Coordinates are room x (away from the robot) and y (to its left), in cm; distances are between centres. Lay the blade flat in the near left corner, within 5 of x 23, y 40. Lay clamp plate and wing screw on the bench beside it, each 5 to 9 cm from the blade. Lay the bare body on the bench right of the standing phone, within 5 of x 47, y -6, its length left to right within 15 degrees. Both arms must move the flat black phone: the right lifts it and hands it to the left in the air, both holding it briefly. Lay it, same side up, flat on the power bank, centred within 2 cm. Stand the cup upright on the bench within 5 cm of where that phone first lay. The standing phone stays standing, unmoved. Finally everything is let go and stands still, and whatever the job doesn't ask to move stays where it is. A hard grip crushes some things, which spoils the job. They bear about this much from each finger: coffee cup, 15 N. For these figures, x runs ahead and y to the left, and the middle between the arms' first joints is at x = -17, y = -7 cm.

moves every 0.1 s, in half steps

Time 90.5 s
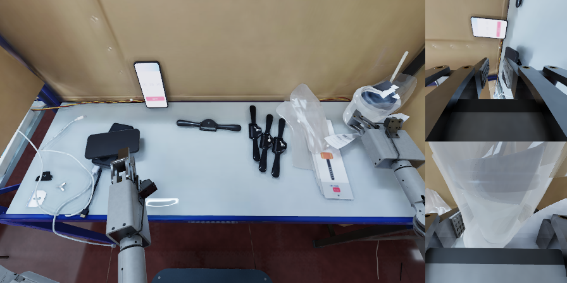C559 R612619352508515599600499492065e610602197 L446609306467524591508597477025e402588245

R503494495
hold
hold
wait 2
R505500483e512498483
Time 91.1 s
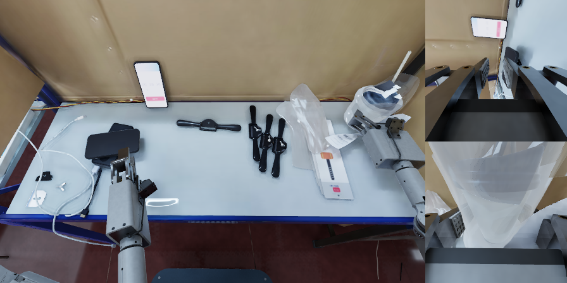C559 R612618351508515599600500492065e610602194 L446609306467524591508597477025e402588245

R515504438503502495500e550488441
R519512378503502490500e594466393
R507522334499498493500e615442364
R501528316496496501500e611422362
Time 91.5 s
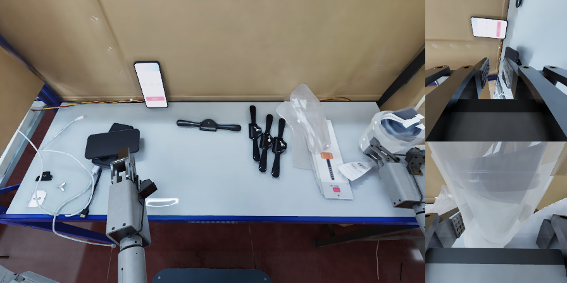C559 R615620324510512599600497491065e626595175 L446609306467524591508597477025e402588245

R496522333492496506500e592418387
R496514388494498505500e557440430
R498508456e520476474
R501504492
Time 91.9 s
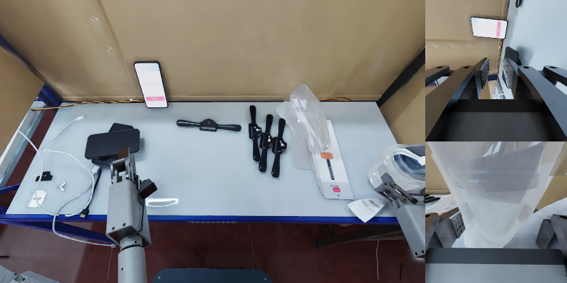C559 R614622305508515599600500492065e637584161 L446609306467524591508597477025e402588245

hold
hold
hold
R500502500
R500504500
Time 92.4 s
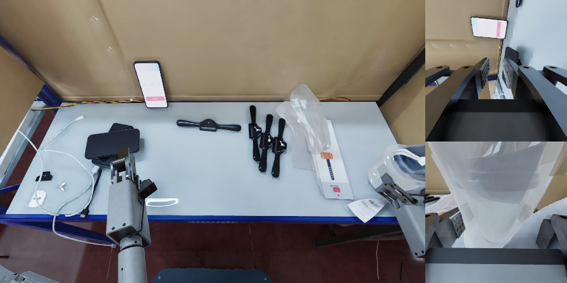C559 R614622305508515599600500492065e637584161 L446609306467524591508597477025e402588245

R498504501
R500506500
R500506500
R500504500
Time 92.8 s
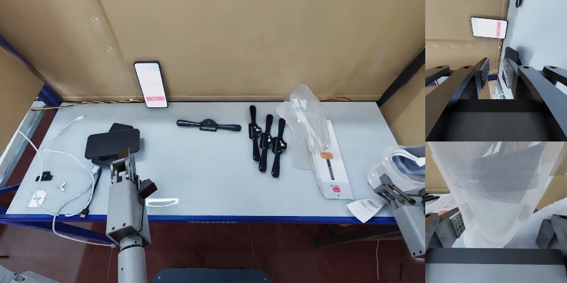C559 R614623305508515599600500492065e637584162 L446609306467524591508597477025e402588245

R500502500
R498504501
R498506501
R500506500
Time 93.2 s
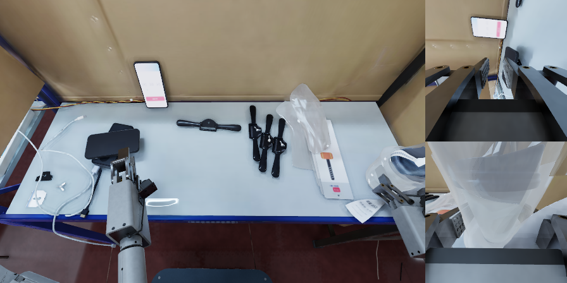C559 R614624305508515599600500492065e638584162 L446609306467524591508597477025e402588245

R500504500
R500504500
R500502500500500500515e509498508
R500500500500500500515e508498507
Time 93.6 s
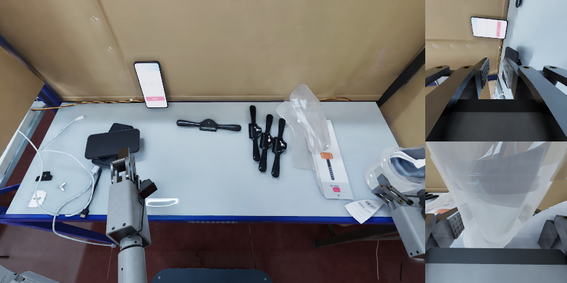C559 R614624305508515599600500492072e638584163 L446609306467524591508597477025e402588245

R498500501500500500512
hold
hold
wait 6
R502502470e510486484
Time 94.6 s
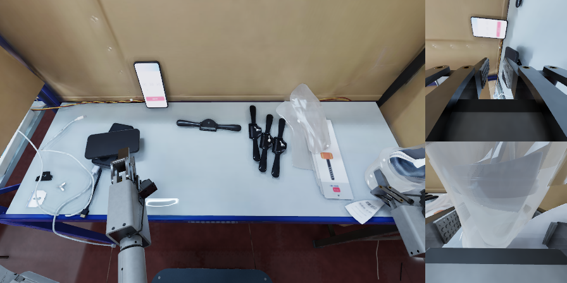C559 R615624304508514599600500491079e639583162 L446609306467524591508597477025e402588245

R501498400506500498500e520456444
R490488351509500498500e521434417
R485488377506498501500e515444432
R492496445e507474469
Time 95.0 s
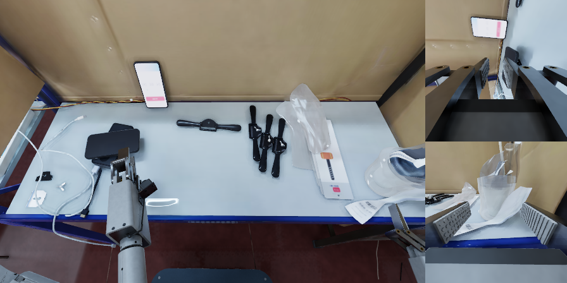C559 R612622281508509599600500492079e642574150 L446609306467524591508597477025e402588245

R501500489
hold
hold
hold
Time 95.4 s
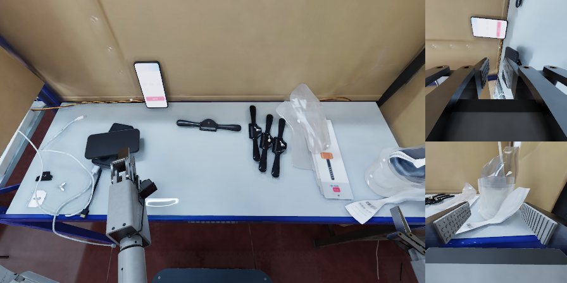C559 R612621280508509599600500492079e642573149 L446609306467524591508597477025e402588245

hold
hold
hold
hold
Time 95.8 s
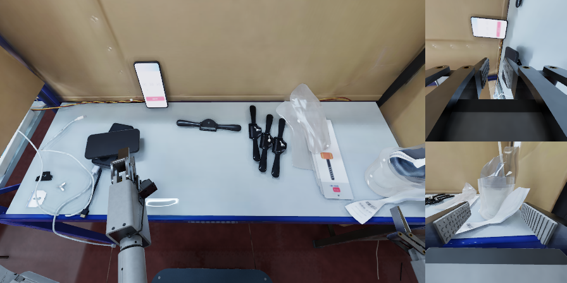C559 R612621280508509599600500492079e642573149 L446609306467524591508597477025e402588245

hold
hold
hold
hold
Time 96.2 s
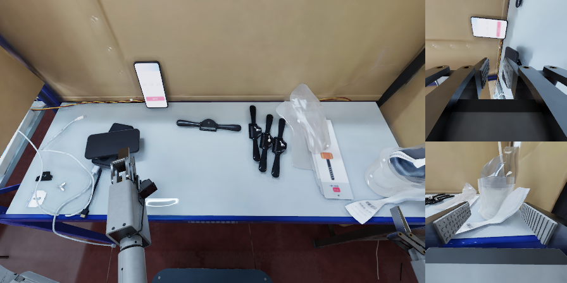C559 R612621280508509599600500492079e642573149 L446609306467524591508597477025e402588245

done
